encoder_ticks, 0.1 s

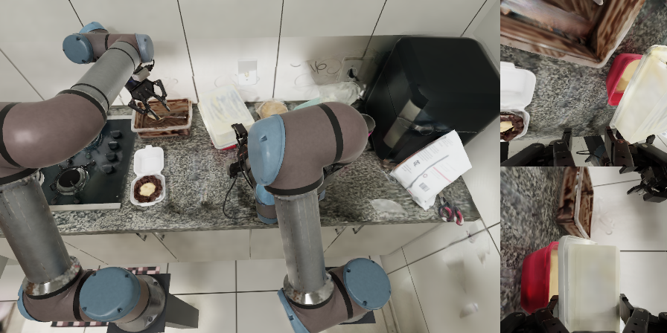R joints 107 -55 137 -246 -87 90, 515 3 148, 91 31 -29, 27 9 96, 73. L joints 88 -60 74 -75 -125 -195, 573 258 205, -44 -56 -70, 47 -81 35, 42. Camera -102 -18 932, 52 -2 -85, -4 -100 0
3268,1428,3604,-751,1053,3074,73,3045,1368,2888,1198,620,-172,42

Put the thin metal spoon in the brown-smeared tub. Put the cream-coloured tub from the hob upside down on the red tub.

3280,1505,3594,-829,1033,3082,34,3045,1368,2888,1198,620,-172,42
